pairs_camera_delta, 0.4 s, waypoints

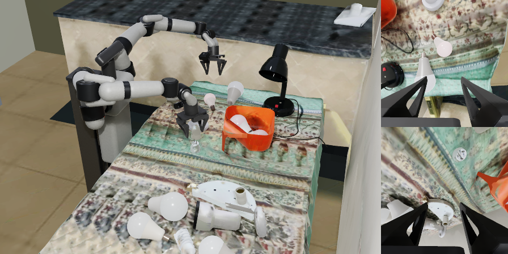R 15 20 1736, 11 86 50, 84 -35 41, 67. L 117 -276 2226, 2 97 23, -83 -11 54, 74. Camera 1169, 0 -83 -56

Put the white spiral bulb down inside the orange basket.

R: position x=-16 y=+87 z=-130 rotation rx=-1.4 ry=+15.1 rz=+6.1 grip=+7 | L: position x=+0 y=+0 z=+0 rotation rx=+0.1 ry=+0.0 rz=-0.1 grip=+1
